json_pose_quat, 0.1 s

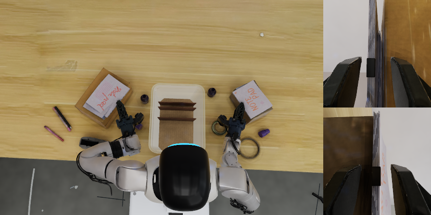R 293 -235 92, 96 -27 -1, 1 -1 100, 26. L 281 229 110, 94 34 -1, 0 -1 -100, 26. Camera -42 50 1091, 30 2 -95, 3 -100 -1
{"right": {"position": [0.293, -0.235, 0.092], "rotation": [0.559, 0.567, 0.430, 0.425], "gripper": 0.026}, "left": {"position": [0.281, 0.229, 0.110], "rotation": [0.576, -0.583, 0.404, -0.406], "gripper": 0.026}}

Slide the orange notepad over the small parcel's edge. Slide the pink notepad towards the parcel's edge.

{"right": {"position": [0.295, -0.239, 0.092], "rotation": [0.556, 0.564, 0.434, 0.429], "gripper": 0.000}, "left": {"position": [0.286, 0.230, 0.112], "rotation": [0.580, -0.586, 0.399, -0.400], "gripper": 0.000}}
